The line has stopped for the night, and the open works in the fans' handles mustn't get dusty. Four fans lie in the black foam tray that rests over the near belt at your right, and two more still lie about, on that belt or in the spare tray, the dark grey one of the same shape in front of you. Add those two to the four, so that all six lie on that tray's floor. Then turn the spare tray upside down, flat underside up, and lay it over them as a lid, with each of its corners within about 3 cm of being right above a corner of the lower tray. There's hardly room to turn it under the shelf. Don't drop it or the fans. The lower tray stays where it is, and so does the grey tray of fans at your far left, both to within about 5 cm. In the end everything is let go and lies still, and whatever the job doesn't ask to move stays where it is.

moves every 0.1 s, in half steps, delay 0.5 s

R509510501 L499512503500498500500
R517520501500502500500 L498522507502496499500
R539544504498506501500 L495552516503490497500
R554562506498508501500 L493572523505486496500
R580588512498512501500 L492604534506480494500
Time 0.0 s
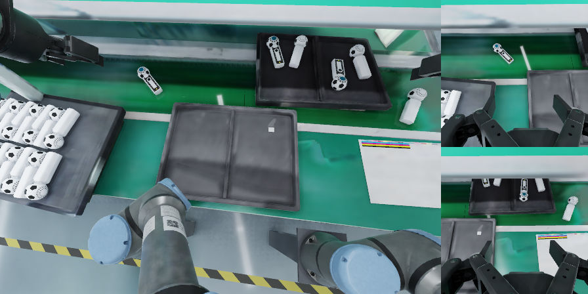C568 R594579315504588548599502489087 L414580336506588548599499489088

R589602515498512501500 L490618541507476496500
R599610520498514501500 L489630552506474494500
R600610522497514499500 L487630557505474496500
R602608528499514498500 L487628565505472496500
R601608533499514498500 L489626569505472496500
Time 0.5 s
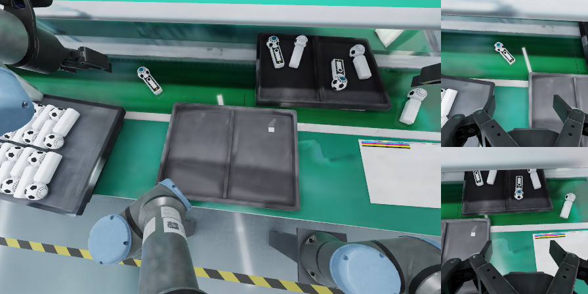C568 R602588316505588548599502485087 L413590339505587550600497495088

R600604537500514500500 L491622576503470497500
R601604539500514500500 L490618579502472499500
R600602543502514499500 L490614587501470502500
R601602545502514499500 L492610591501470502500
R599598552504514499500 L492602599499470503500
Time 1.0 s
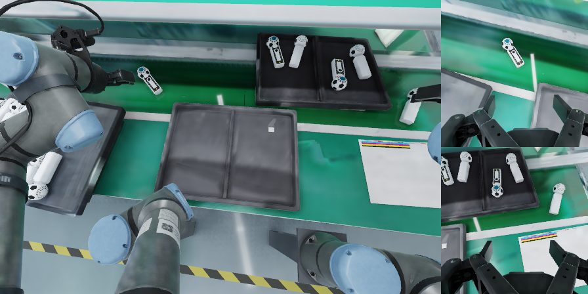C568 R626614322512588546596501473087 L410622354495584555598494518088

R602596555503514497500 L492596606499470503500
R601594560503514497500 L493590609497472505500
R601594560503514497500 L495586613496472506500
R599590565505514496500 L497568600496476506500
R599588567505514496500 L497556589495478504500
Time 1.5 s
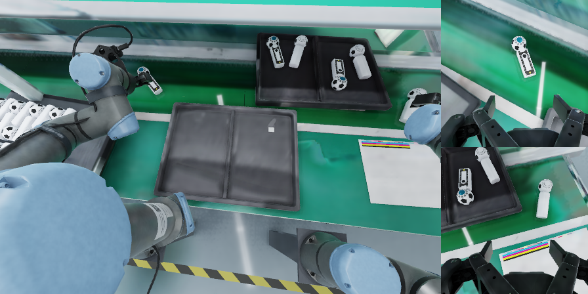C568 R649637332517588545593501463087 L408648373482583553591494541088

R587576562505512496500 L498536559497484503500
R576566553504510499500 L499526542497490503500
R550544536504506499500 L499510517
R538530526 L501504508
R516512512
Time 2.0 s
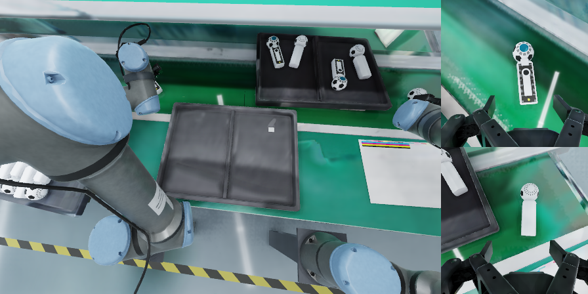C568 R672658346525585546588500453087 L407665397469584545581499559088

R508506506
hold
hold
R502508506500502500482 L496508506502500499482
R504518511500502500482 L492516509502500499482
